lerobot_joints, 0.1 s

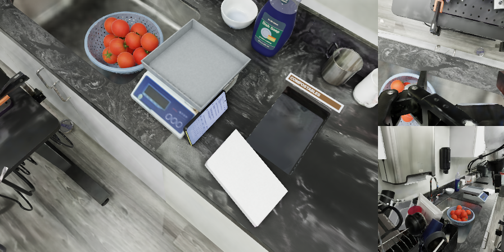R joints 2 -42 3 -160 -8 107 -7, 268 -13 291, -17 -19 -97, -25 96 -14, 88. Camera 135 -717 672, 35 22 -91, 63 -78 6
{"j1.pos": 2.2, "j2.pos": -41.7, "j3.pos": 3.4, "j4.pos": -159.7, "j5.pos": -7.9, "j6.pos": 107.1, "j7.pos": -7.3, "grip.pos": 100}

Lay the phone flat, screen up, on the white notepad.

{"j1.pos": 1.0, "j2.pos": -41.7, "j3.pos": 2.2, "j4.pos": -160.1, "j5.pos": -9.3, "j6.pos": 108.3, "j7.pos": -8.2, "grip.pos": 55}
